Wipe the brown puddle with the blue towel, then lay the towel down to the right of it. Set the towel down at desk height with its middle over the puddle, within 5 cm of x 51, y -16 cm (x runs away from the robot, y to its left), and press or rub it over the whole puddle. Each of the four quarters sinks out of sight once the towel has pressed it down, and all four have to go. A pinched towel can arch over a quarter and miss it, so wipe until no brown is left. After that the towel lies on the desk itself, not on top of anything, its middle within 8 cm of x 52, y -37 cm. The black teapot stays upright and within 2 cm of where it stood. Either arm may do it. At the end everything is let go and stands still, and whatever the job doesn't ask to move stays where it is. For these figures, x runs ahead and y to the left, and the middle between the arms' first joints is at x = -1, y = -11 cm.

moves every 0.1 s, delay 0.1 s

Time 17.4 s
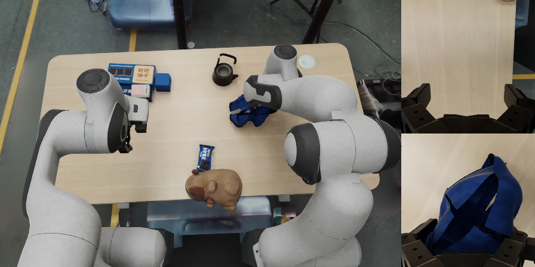C570 R568779389501600499554499416068e570644297 L444721333501600500501500400085e444637214

R517514496
R513516497
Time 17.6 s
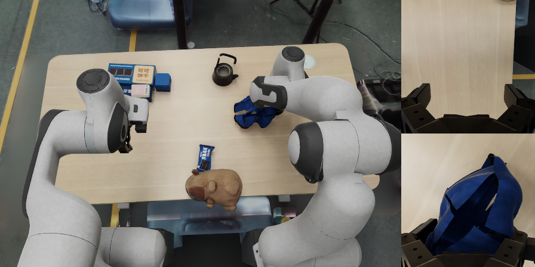C570 R571781388501600499554499416068e572645298 L444721333501600500501500400085e444637214

R510512499
R507510499
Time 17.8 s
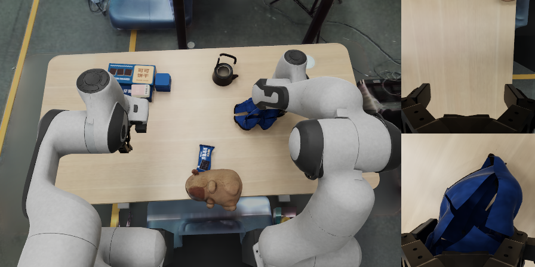C570 R574784388501600499554499416068e573646299 L444721333501600500501500400085e444637214

R503510499
R502512499
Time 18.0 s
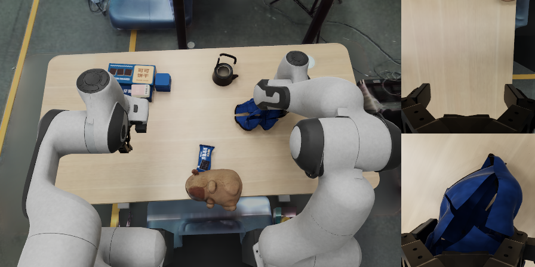C570 R575786388501600499554499416067e573647300 L444721333501600500501500400085e444637214

R503510500
R503507500
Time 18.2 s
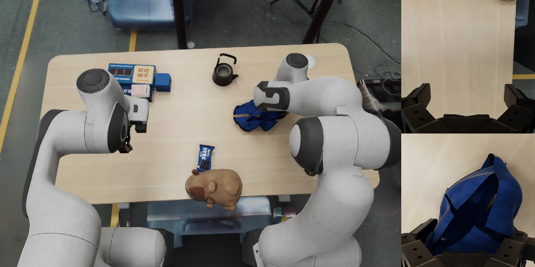C570 R575788387500600499554499416067e573647301 L444721333501600500501500400085e444637214

R503507500
R503508500
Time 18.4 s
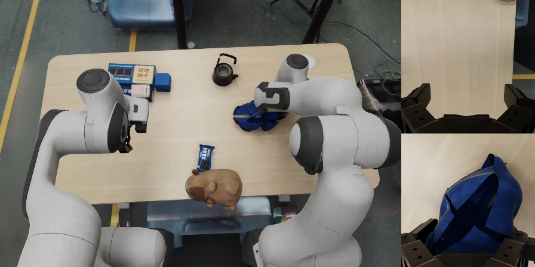C570 R576789387500600499554499416067e573648302 L444721333501600500501500400085e444637214

R502508501
R501504501
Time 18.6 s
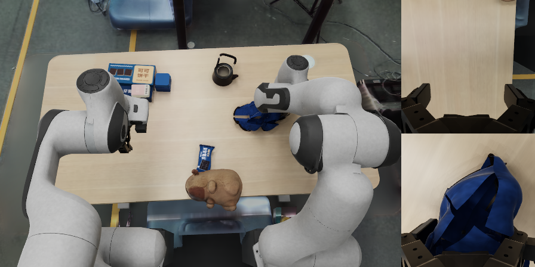C570 R576790387500600499554499416067e574648302 L444721333501600500501500400085e444637214

hold
hold
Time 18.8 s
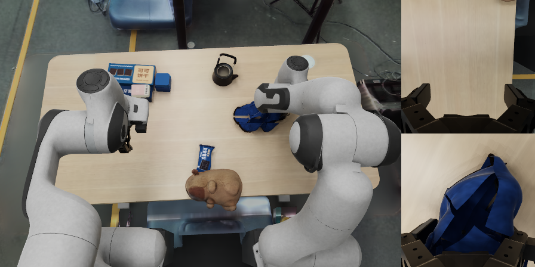C570 R576791387500600499554499416067e574649303 L444721333501600500501500400085e444637214

hold
hold
R500501500500500500518
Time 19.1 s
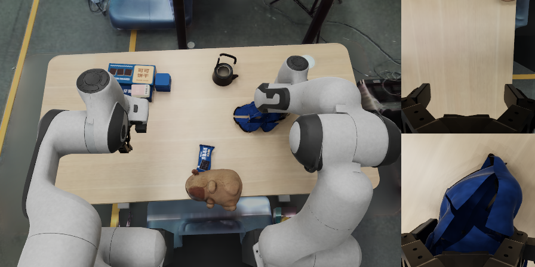C570 R576791387500600499554499416067e574649303 L444721333501600500501500400085e444637214

R500501500500500500518
R500501500500500500518
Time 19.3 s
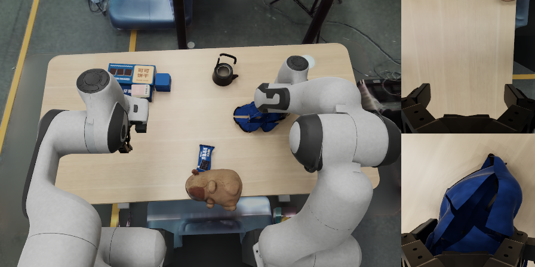C570 R576791387500600499554499416074e574649303 L444721333501600500501500400085e444637214

R500501500500500500511
hold
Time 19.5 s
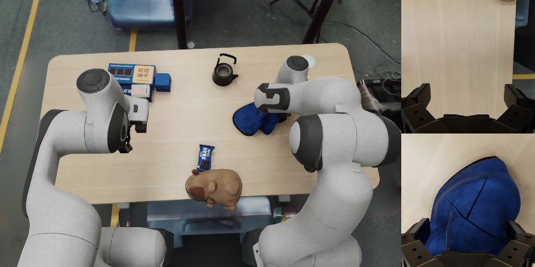C570 R576791387500600499554499416084e574649303 L444721333501600500501500400085e444637214

hold
hold
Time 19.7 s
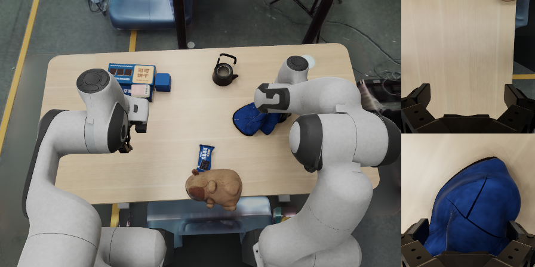C570 R576791387500600499554499416085e574649303 L444721333501600500501500400085e444637214

hold
hold
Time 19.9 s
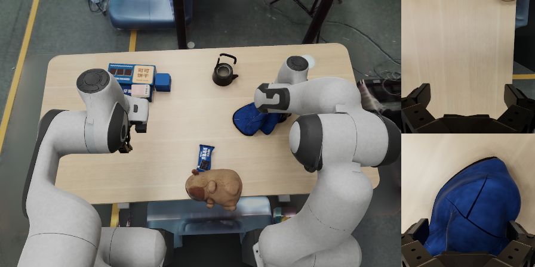C570 R576791387500600499554499416085e574649303 L444721333501600500501500400085e444637214

hold
hold
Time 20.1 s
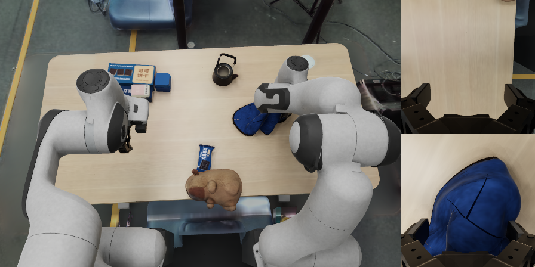C570 R576791387500600499554499416085e574649303 L444721333501600500501500400085e444637214

hold
R500482500
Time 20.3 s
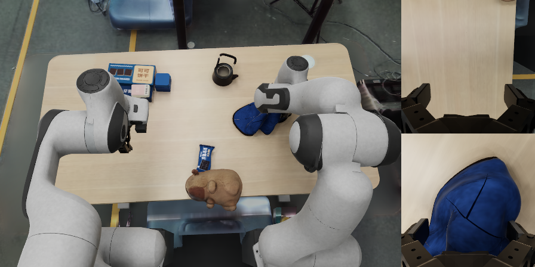C570 R576791387500600499554499416085e574649303 L444721333501600500501500400085e444637214

R500463500
R500446499
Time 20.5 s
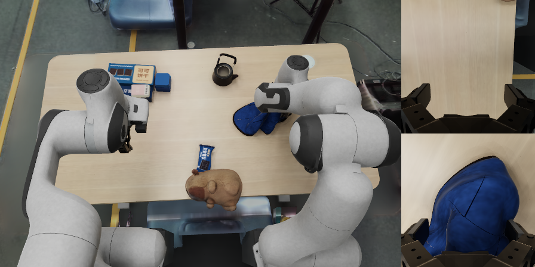C570 R577785388501600500554500416085e573646299 L444721333501600500501500400085e444637214

R499444497
R499453497
